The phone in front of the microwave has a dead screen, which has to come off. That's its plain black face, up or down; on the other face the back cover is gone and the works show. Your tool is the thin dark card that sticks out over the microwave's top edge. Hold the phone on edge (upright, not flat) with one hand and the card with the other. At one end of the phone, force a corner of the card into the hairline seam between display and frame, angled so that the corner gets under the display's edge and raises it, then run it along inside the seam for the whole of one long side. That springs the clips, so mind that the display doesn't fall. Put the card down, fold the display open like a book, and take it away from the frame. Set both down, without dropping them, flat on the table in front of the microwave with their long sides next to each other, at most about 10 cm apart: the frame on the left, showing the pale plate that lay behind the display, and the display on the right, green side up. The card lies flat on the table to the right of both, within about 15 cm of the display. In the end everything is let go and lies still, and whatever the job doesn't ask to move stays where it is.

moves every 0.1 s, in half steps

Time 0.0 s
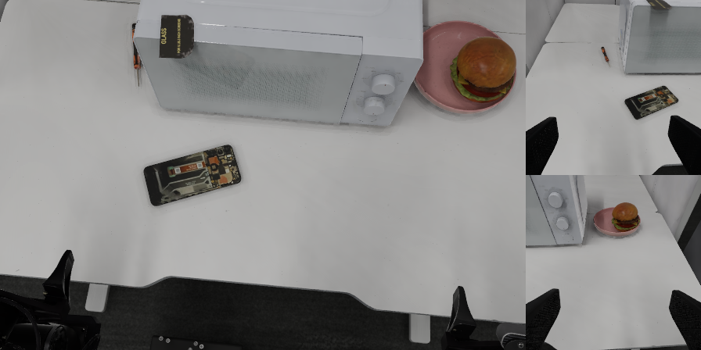C570 R571679275513550585599502484100 L423671285509549587599501490100

R496498504496496498500 L500500500500500500460
R491494511492490497500 L500500500500500500460
R482488522481480492500 L500500500500500500460
R475480531475470489500 L500500500500500500473
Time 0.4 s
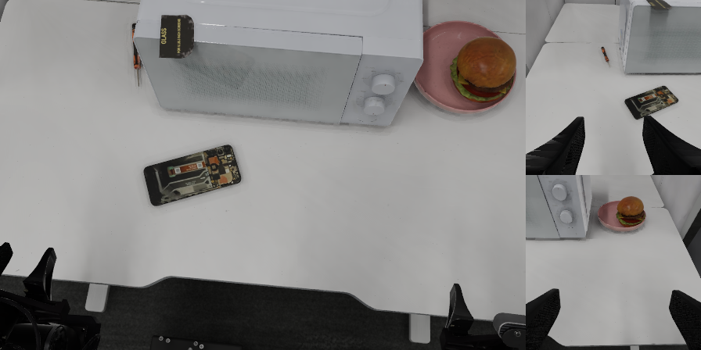C570 R569679277508556582600499490100 L423671285509549587599501490047

R470476540472464485500 L500500500500500500486
R467478544472462485500
R465480548474462485500 L498498504500502504500
R462482551474460485500 L497498510501502508500
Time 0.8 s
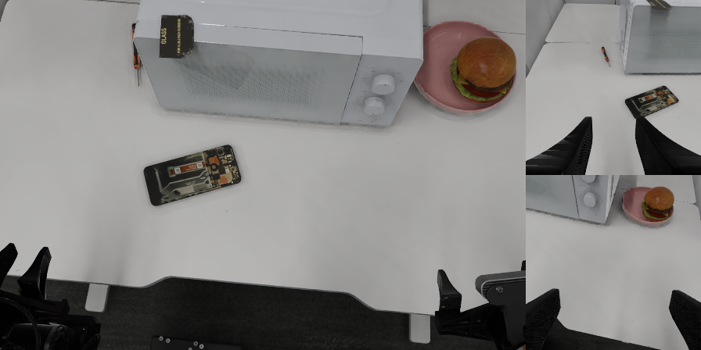C570 R565676283497569572599492512100 L423671286508549587599501490038

R458484555474460485500 L492496521502506518500
R455486560476458485500 L490492533503508526500
R451492562476458487500 L487490540504510534500
R451496566478458484500 L489490544504512536500
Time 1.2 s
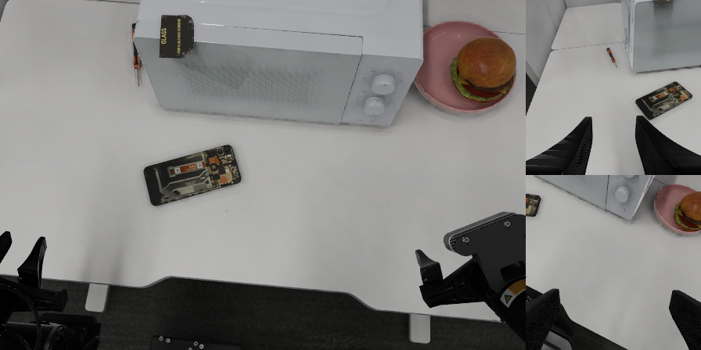C570 R558674290488579560594489533100 L421671289505549587598513487038

R447498567480458486500 L491490543504514536500
R441502567481458488500 L493490543504514536500
R455502549487468491500 L496492533503512526500
R453504548489470493500 L498494530503512524500
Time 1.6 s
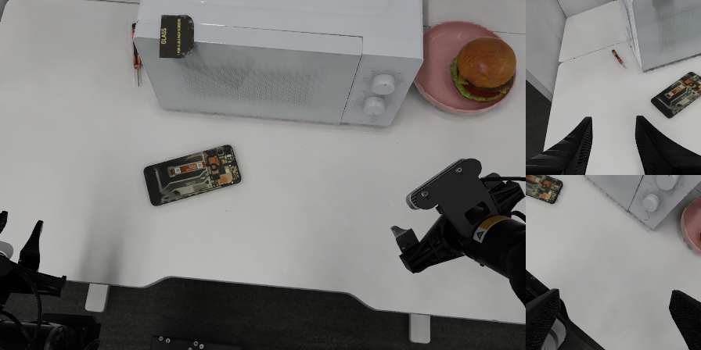C570 R550675300481587546583488555100 L420670295501549587593532480038

R447508550487468493500 L498496532503512524500
R451504548491470493500 L498496530503510524500
R445512549489470493500 L499496530503512526500
R441516549489468493500 L502496532503514526500
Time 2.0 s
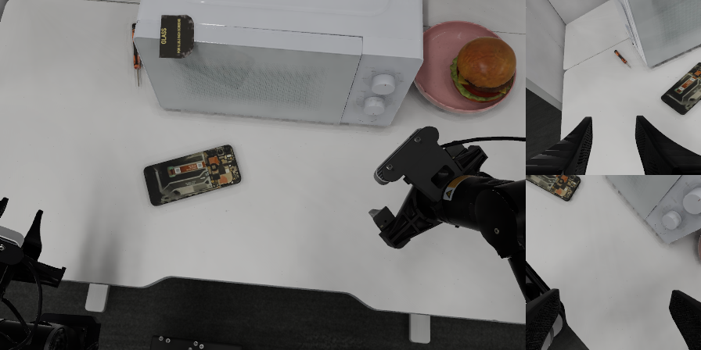C570 R544677307478590538574490567100 L419670299500549587587544476038

R439516549491468495500 L502496532503512524500
R437522548491468495500 L502498532503512526500
R435524548491468495500 L504498532503514526500
R433526550493468495500 L504498532501516528500
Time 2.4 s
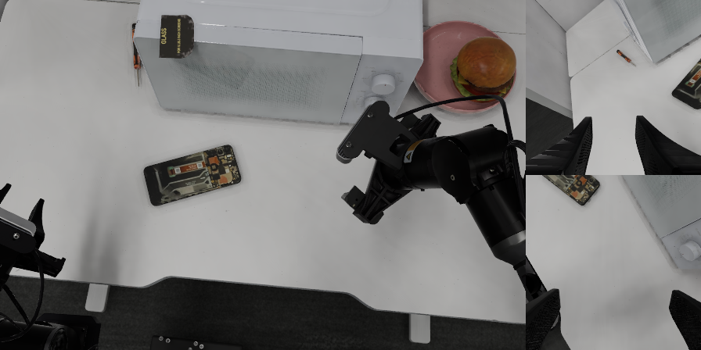C570 R533681316475593527559492581100 L419670304498548588577557470038

R431530546494468497500 L506498532501516526500
R428532543494468497500 L508498531503516526500
R428534541494468497500 L508498531505516526500
R449522528496478498500 L507498523504512518500
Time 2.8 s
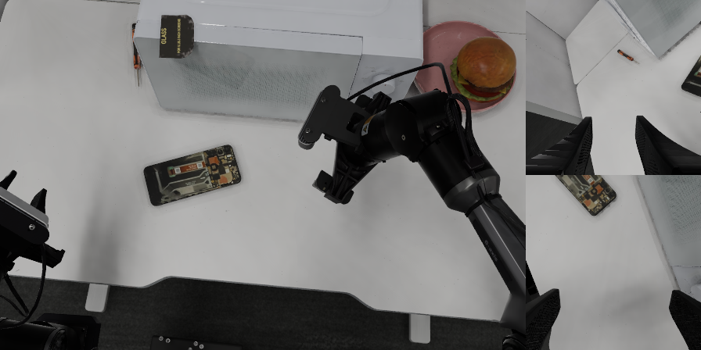C570 R523687323473594519545494589100 L419671308498548588566567465038

R450524524498478498500 L509500521502512518500
R442530525498476498500 L509500523502514520500
R431538530496472498500 L511500527503516522500
R450528522498478500500 L509500521502512516500
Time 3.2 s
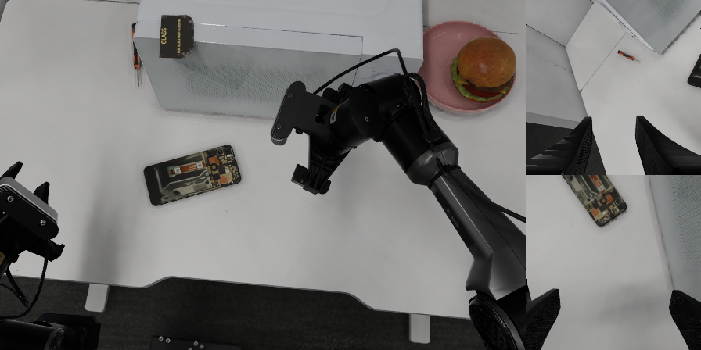C570 R515693328472595514533496594100 L420671311499547588556574462038

R450530518498478500500 L508500519502510514500
R444534519498476500500 L508502517501510512500
R430542522498474500500 L508502519502510514500
R450532516498480500500 L508500515501508510500
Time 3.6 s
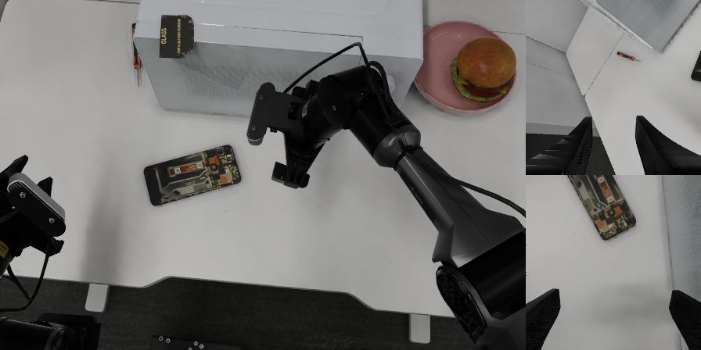C570 R507698331471595510523497597100 L420672313499547588549577459038

R449534512498480500500 L506500513501506508500
R443538513498478500500 L507500511501506508500
R433546512498474500500 L508500513503508508500
R452534506498480500500 L507498511502506504500
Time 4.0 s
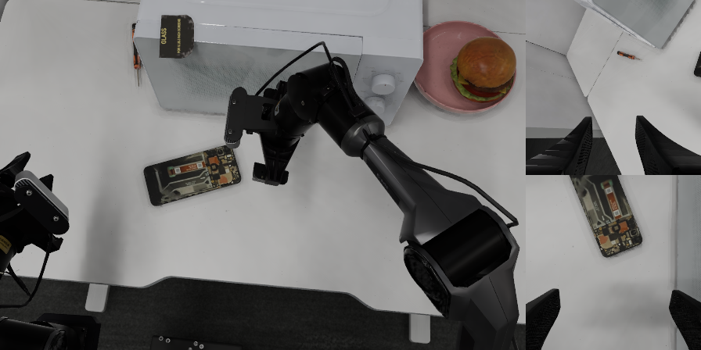C570 R499706334471595505512498599100 L420672314499547588543580458038

R452536502498480500500 L507498507
R448540502498480502500 L505500505
R442546503498478502500 L505500505
R460534499498482500500 L505498505
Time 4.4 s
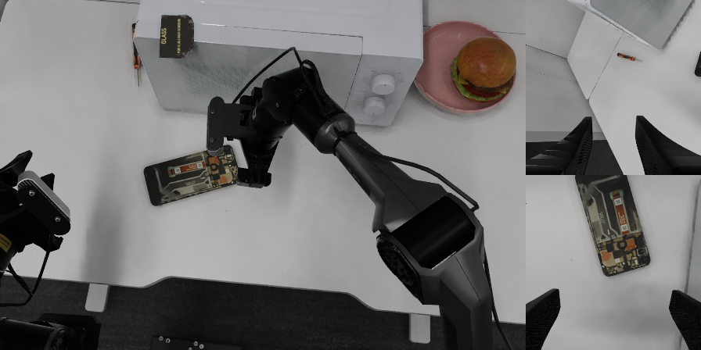C570 R490714334470596501501500600100 L421672314500546589541581458038

R468528498500484500500 L505500505
R470522499500486502500 L505500505
R468522500500486502500 L505498505
R471522497498488502500 L505500505
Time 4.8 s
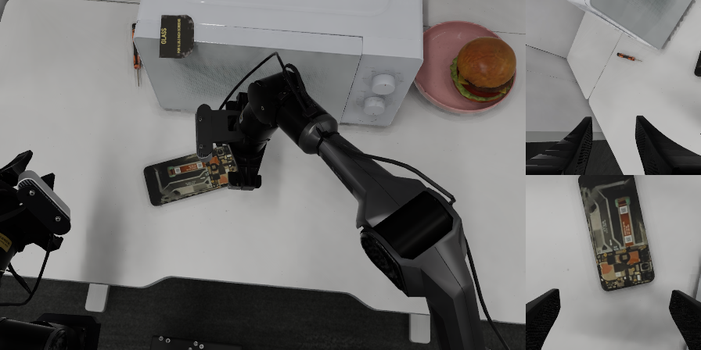C570 R486719335470595499494500600100 L421672315500546589541581458038

R477516497498490502500 L503498506
R482510498500492502500 L502498504
R484508500500492502500 L502498504
R484508498500492500500 L504498504
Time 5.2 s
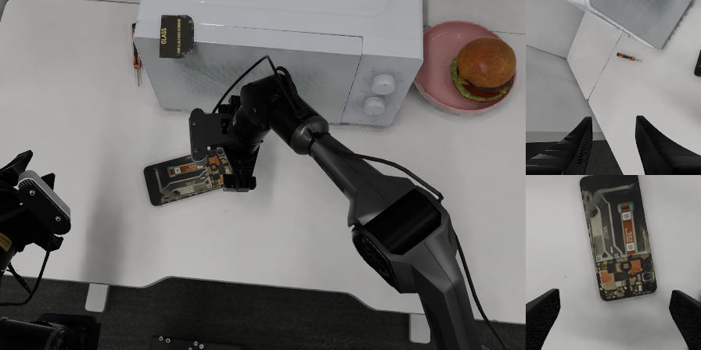C570 R483722335470595497491500600100 L421672315500546589541581458038

R484510498500492500500 L504498504
R486508498500494500500 L504498504
R490504497 L502498504
R492502499 L502498504
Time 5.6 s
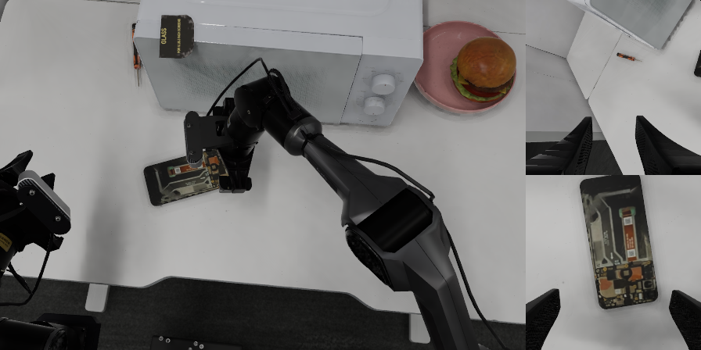C570 R481723335470595497489500599100 L421672315500546589541581458038

R494500499 L502498504
L502498504
L504498504
L504498504
L504498504
